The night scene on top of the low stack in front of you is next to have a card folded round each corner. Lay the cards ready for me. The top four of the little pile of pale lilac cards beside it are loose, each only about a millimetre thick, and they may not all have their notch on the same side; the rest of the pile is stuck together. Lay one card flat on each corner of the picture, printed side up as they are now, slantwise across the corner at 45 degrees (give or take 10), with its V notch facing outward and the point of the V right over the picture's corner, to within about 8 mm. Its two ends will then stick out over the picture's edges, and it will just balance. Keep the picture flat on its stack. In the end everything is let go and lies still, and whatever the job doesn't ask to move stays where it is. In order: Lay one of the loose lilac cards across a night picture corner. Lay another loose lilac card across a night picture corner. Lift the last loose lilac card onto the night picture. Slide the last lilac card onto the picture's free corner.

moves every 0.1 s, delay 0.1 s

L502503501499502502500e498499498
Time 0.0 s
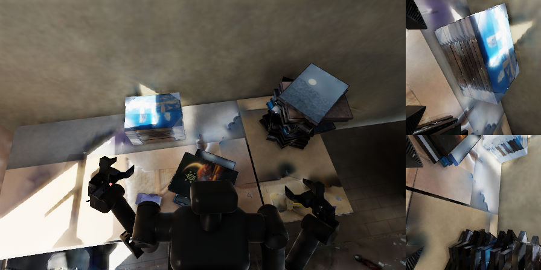C563 R624809339471559575594502535103e586787229 L404810369532559574592500460103e439803267

L507512503497507507500e491497494
L514526505493515514500e483494487
L523540503490523518500e474490482
L532554497488529521500e469486478
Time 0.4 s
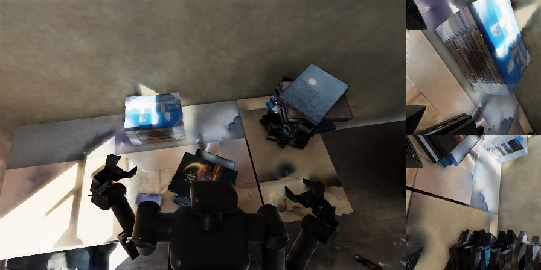C563 R624809339471559575594502535103e586787229 L408817370534568565584510446103e434801264

L540567484487534521500e466483475
L548577468486538519500e465479474
L551582450485540515500e465476476
L550581433485539511500e467475479
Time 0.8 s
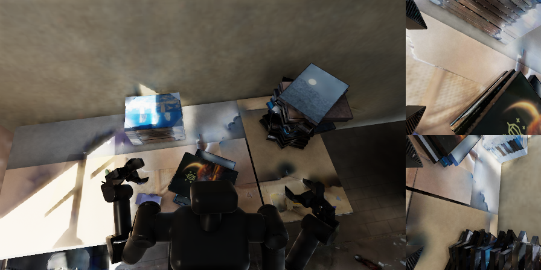C563 R624809339471559575594502535103e586787229 L426843363537586536542519411103e421794256

L543573421485536507500e471475482
L535559418486531503500e476478486
L524543430489523501500e482482491
L512525454493513501500e489489494
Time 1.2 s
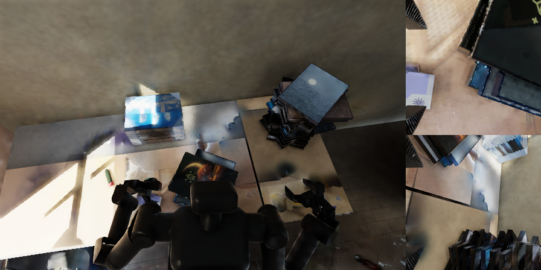C563 R624809339471559575594502535103e586787229 L441869334538592502494505400103e410786250

L504510480496505501500e495495498
L501502495
hold
hold
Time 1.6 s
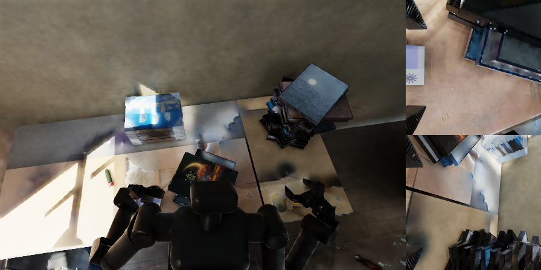C563 R624809339471559575594502535103e586787229 L443874325537593494486500401103e408783249

hold
L501505501500501500478
L503511502501501500478
L504514503501501500482
L504509502500501500493
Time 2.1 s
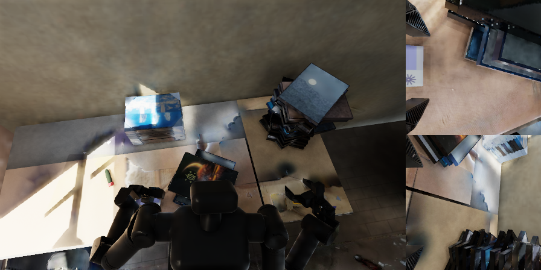C563 R624809339471559575594502535103e586787229 L444877325537593494485500401085e408784250

L502503502500500500475
L501500501500500499476
L500500500500500500482
L500500501500500500494
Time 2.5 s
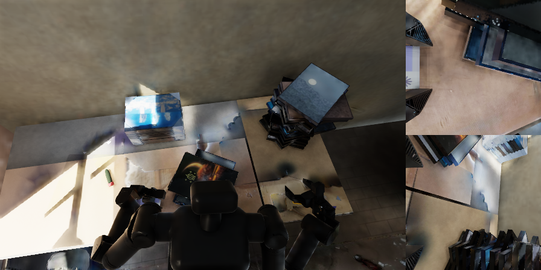C563 R624809339471559575594502535103e586787229 L445878325537593494485500401063e409785251

L500500501500500500495
L500500500500500500495
L500500499500500500495
L500493500500500500505
L500487500
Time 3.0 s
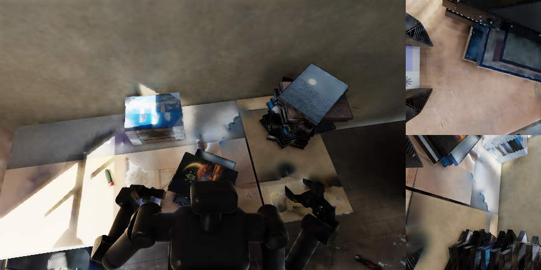C563 R624809339471559575594502535103e586787229 L444878326537593494485500401063e408785251

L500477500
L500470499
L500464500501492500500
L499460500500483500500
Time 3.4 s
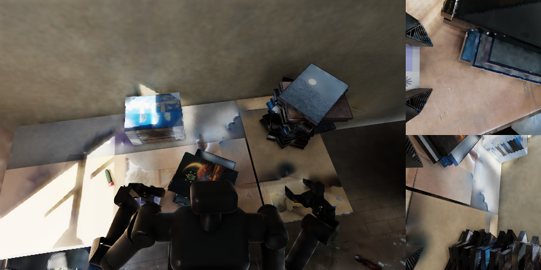C563 R624809339471559575594502535103e586787229 L444868326537593495487500401063e408783248

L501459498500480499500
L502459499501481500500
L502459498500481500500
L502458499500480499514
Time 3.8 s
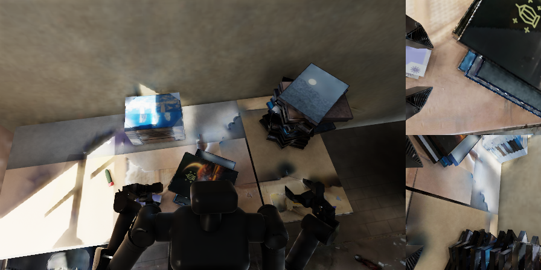C563 R624809339471559575594502535103e586787229 L444851326537593505515499401058e414782238

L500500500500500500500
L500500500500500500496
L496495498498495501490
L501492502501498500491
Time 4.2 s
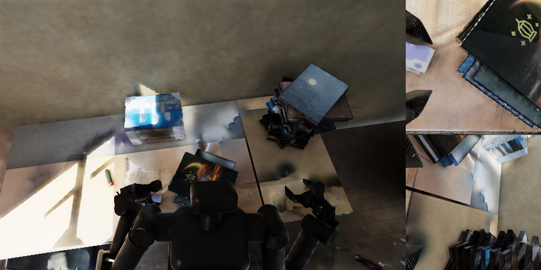C563 R624809339471559575594502535103e586787229 L444846326536593508525498403064e416782235

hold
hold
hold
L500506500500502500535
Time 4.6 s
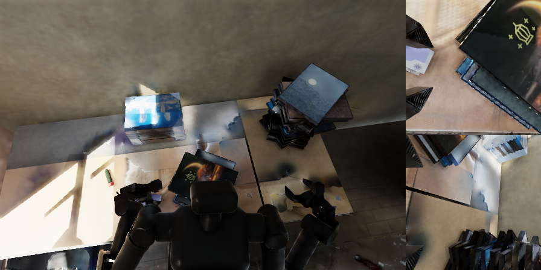C563 R624809339471559575594502535103e586787229 L444845326536593508525499403058e417782235

L500512500500504500535
L500515500500505500527
L500514501500505500510
L499514502500505500500e487496507
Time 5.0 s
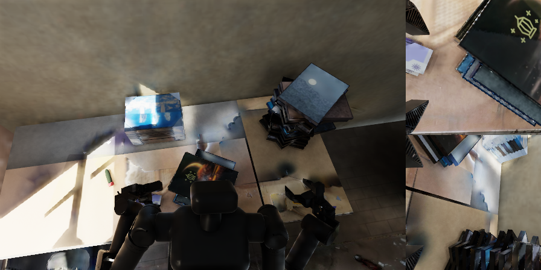C563 R624809339471559575594502535103e586787229 L444849326537593506520499402093e416782236

L499515502500505500500e487496508
L499515501500506500500
L500509501500504500500
L499509502500503500500
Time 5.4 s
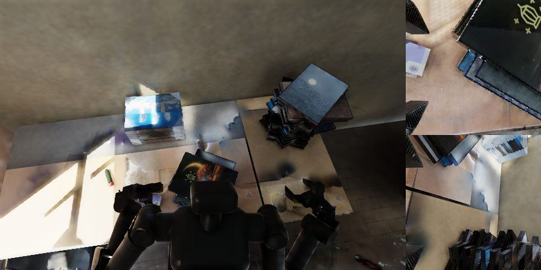C563 R624809339471559575594502535103e586787229 L444855326538593504513499401094e412781239

L500512502501505500500
L499515502500505500500
L499515501500505500500
L499514502501506500500
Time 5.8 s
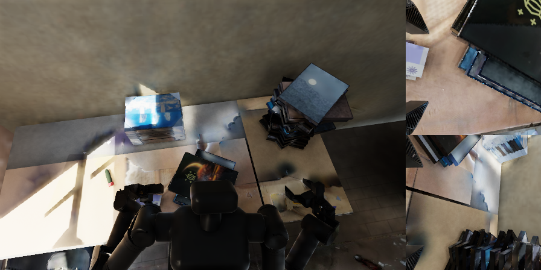C563 R624809339471559575594502535103e586787229 L444860326538593501506499400094e410781242

L499514502500505501500
L499513502500505501500
L500509503501504500500
L499509502500503500500
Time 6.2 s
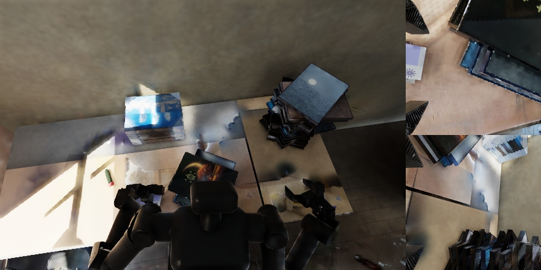C563 R624809339471559575594502535103e586787229 L445865327538593499499499400094e409782245

L500509502500503500500
L500509502500503500500
L499508502500503500500
L499507502501503500500
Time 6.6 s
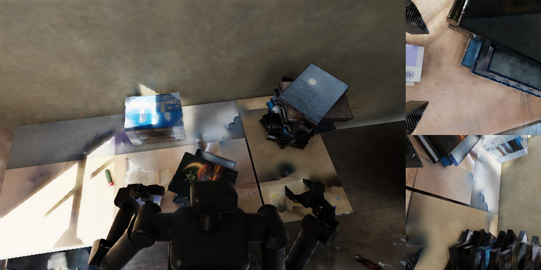C563 R624809339471559575594502535103e586787229 L445869327538593497494499400094e408782247

L499506502
L499506501500502500500
L500506501
L499505502500502500500
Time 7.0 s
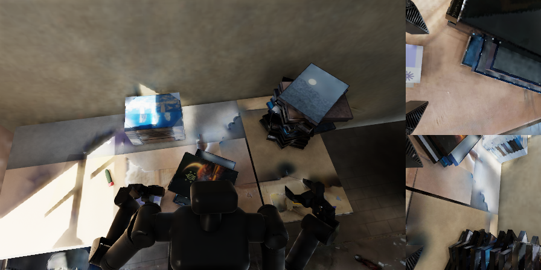C563 R624809339471559575594502535103e586787229 L445872327538592496491500400094e407783249

L500504502500502500500
L499504502500502501500
L500504502
L499505502501502500500
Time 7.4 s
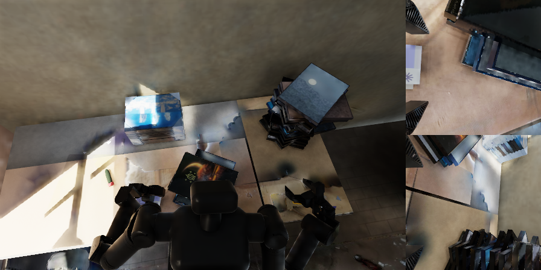C563 R624809339471559575594502535103e586787229 L445873327538593495489499401094e407783251

L499505502
L499505501500502500500
L500504501
L499504502500502500500
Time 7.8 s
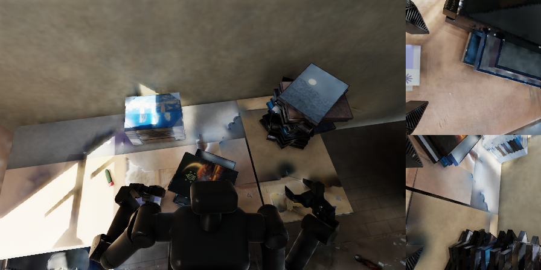C563 R624809339471559575594502535103e586787229 L445875327538592494486500401094e407784252

L499504502
L499502502
hold
hold
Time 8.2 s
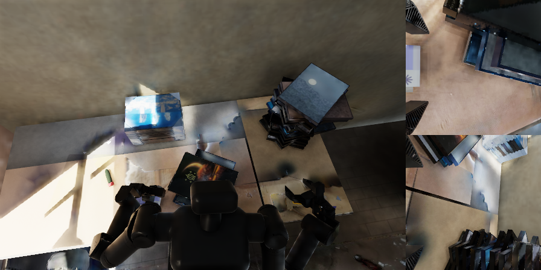C563 R624809339471559575594502535103e586787229 L445877327538592494485499401094e407784253

hold
L500502502501501501488
L500504502501501500488
L499504501500500500490
L498503501
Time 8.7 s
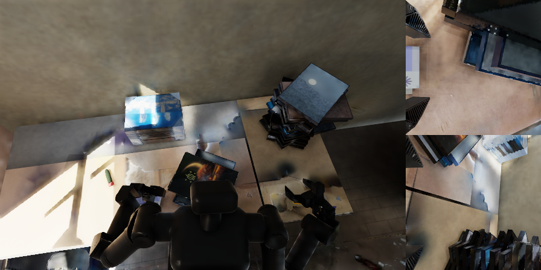C563 R624809339471559575594502535103e586787229 L445878328538592494484500401083e407784254

L500501501500500500475
L500500500500500500476
L500500500500500500482
L500500500500500500494
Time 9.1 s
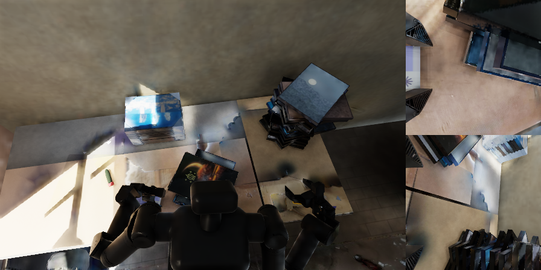C563 R624809339471559575594502535103e586787229 L444878328538592494484500401063e407784254

L500500500500500500495
L500500500500500500495
L500500500500500500495
L500495500500500500505
L500490500
L500492500
L499498499
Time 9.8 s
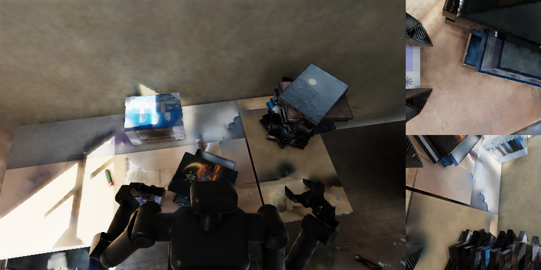C563 R624809339471559575594502535103e586787229 L445876328538592494484500401063e407784254

hold
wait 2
L500487499
L500475500
L500465501501492500500
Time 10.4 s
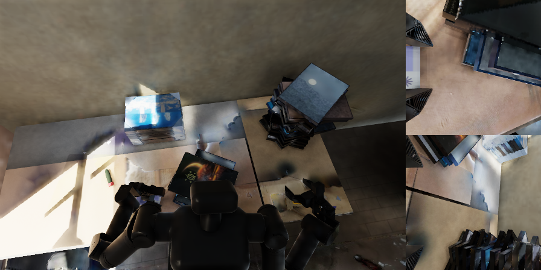C563 R624809339471559575594502535103e586787229 L445872328538592494484500401063e406783252

L500461500501483500500
L502459497500480500500
L502459497500480499500
L503458499501481499500
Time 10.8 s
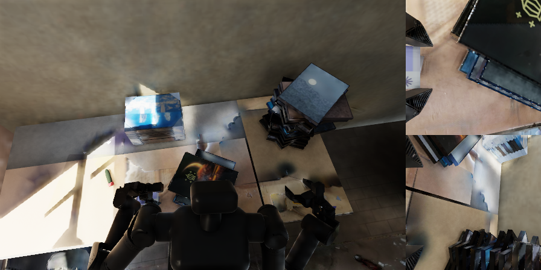C563 R624809339471559575594502535103e586787229 L444856329537593503507500400063e409781243

L502459499501481500500
L503475500501489500500
L503492500501497499500
hold
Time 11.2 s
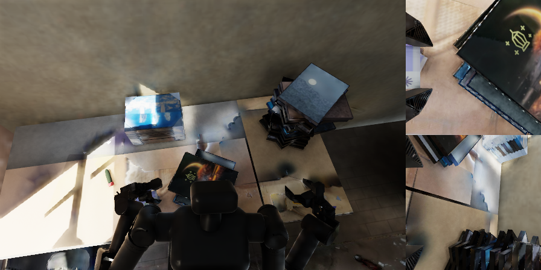C563 R624809339471559575594502535103e586787229 L444844329536593511527501404063e415781236

hold
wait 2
L503500505
L506500510
L508499513
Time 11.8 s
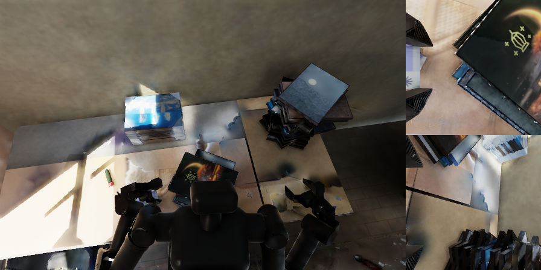C563 R624809339471559575594502535103e586787229 L445844329537592511528501404063e415782237

L508498514500500500500
L508498514e490504518
L509498515e489503518
L508499514501500501500
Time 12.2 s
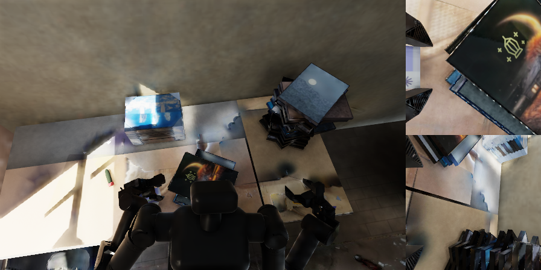C563 R624809339471559575594502535103e586787229 L449844334537592511529500404063e414785243

L507499513
L507499512
L507499513
L508499514500499500500e492503519
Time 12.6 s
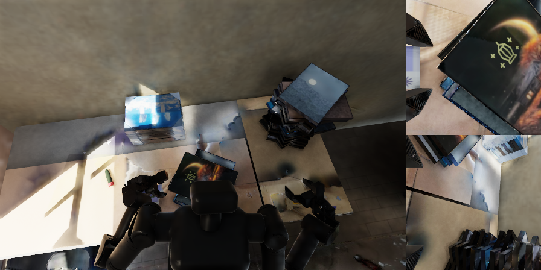C563 R624809339471559575594502535103e586787229 L452844338536593512529501404063e413786248

L508498515e491502520
L508498515
L508499515
L508499514
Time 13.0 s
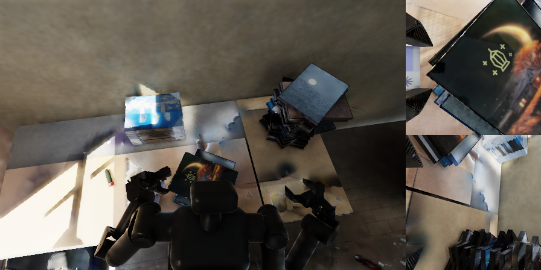C563 R624809339471559575594502535103e586787229 L455844344536593512530500405063e411788255

L507498512
L507498512
L507499513500499500500e495501518
L508499514e495501519
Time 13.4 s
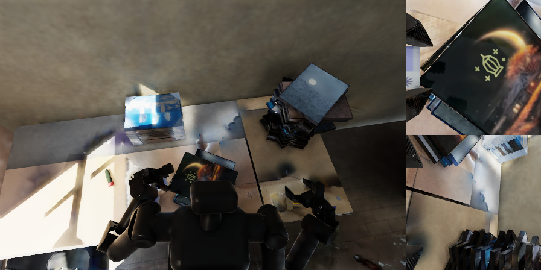C563 R624809339471559575594502535103e586787229 L458844348536593512531500405063e412790261

L507499515
L508499515
L508499515
L509498514501499500500
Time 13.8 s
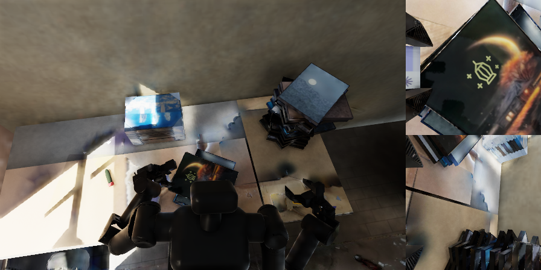C563 R624809339471559575594502535103e586787229 L461844353536593512531500405063e412791268

L507498512
L508499512e498499516
L508500513e497499519
L507499515
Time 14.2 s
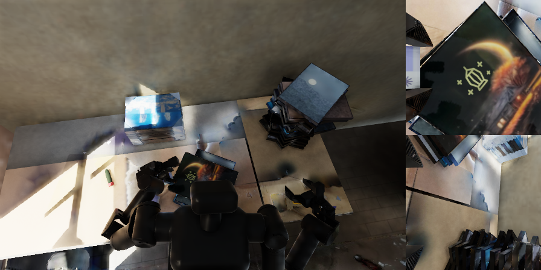C563 R624809339471559575594502535103e586787229 L465844357536592513532500405063e413792273

L508499514
L508499514500499500500
L508499514
L509499515
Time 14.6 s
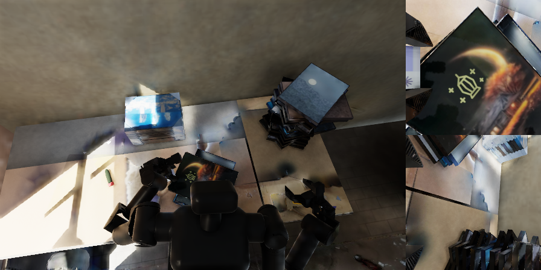C563 R624809339471559575594502535103e586787229 L468844362535593513533500406063e414793280

L507499513
L507499512
L508500513500499500500
L509500514e502499516
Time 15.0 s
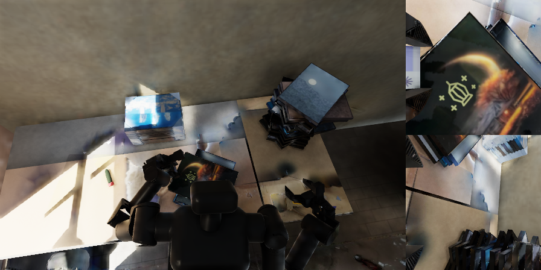C563 R624809339471559575594502535103e586787229 L471845367535593513533500406063e417794285

L509499514e502498516
L507499515
L508499514501499500500
L509499514
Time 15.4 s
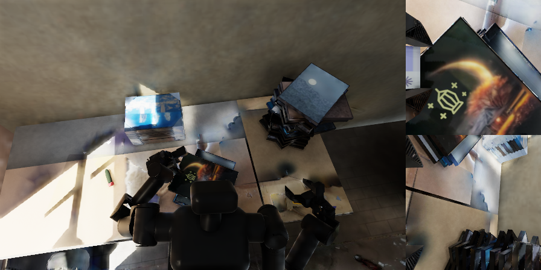C563 R624809339471559575594502535103e586787229 L475845371535593513534500406063e419794291

L507500512
L507500512
L508500513
L509500514501499500500
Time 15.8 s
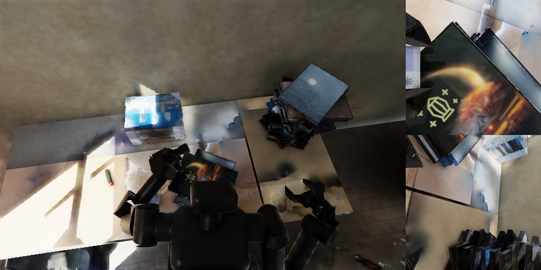C563 R624809339471559575594502535103e586787229 L478846376535593513535500406063e422794295

L508500515
L509500514e506497515
L508500514e506497516
L508499514
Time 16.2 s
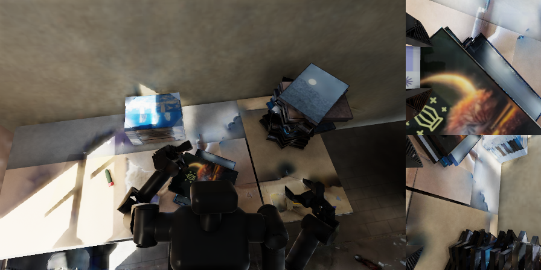C563 R624809339471559575594502535103e586787229 L481847381535593514536501407063e426794299

L507500512500499500500
L508500512
L508500513
L508500514
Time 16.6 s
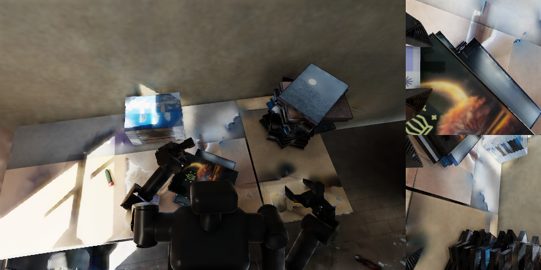C563 R624809339471559575594502535103e586787229 L484847385535593514537500407063e429794303

L508500515
L509500514500499500500
L509500514
L509500513
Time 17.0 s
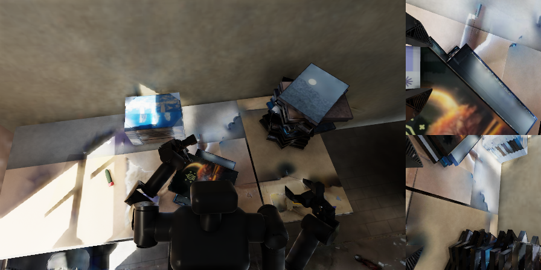C563 R624809339471559575594502535103e586787229 L487848390535593514537500407063e433793308

L508500512
L508500511
L507500510
L506500509
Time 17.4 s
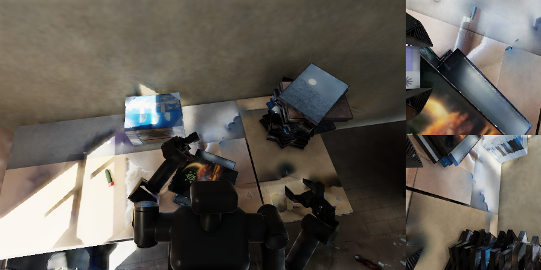C563 R624809339471559575594502535103e586787229 L490849394535593514538500407063e437793311

L505500509500499500500
L505499508
L505499507
L504500507
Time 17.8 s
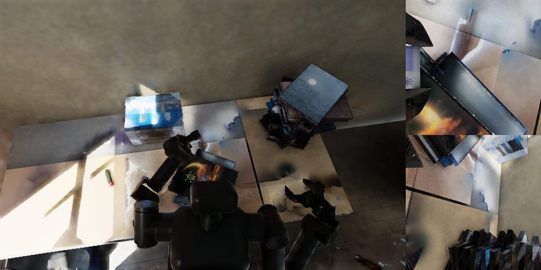C563 R624809339471559575594502535103e586787229 L492849397535593515539500408063e439792314

L504500506
L504499505e498495507
L504499505e497495507
L500499506
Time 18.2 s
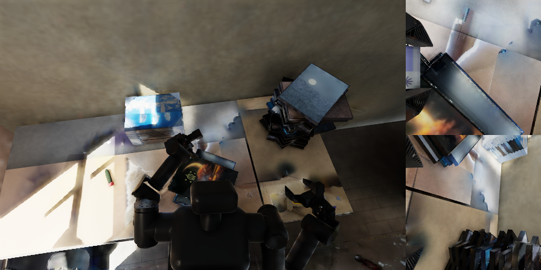C563 R624809339471559575594502535103e586787229 L495849399535592514538500408063e441791315

L501500505
L502500505
L503499505
L503499505
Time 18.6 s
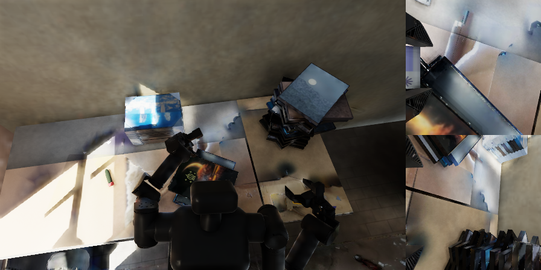C563 R624809339471559575594502535103e586787229 L495850401535593515539500408063e441790317

L504499505
L503500505501499500500
L503500505e497495506
L503500503e496494507
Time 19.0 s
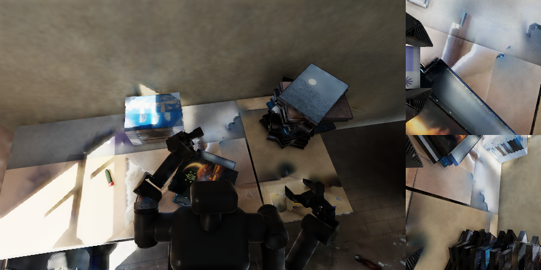C563 R624809339471559575594502535103e586787229 L496850402535592515539500408063e442789318

L498498504
L498498502
hold
hold
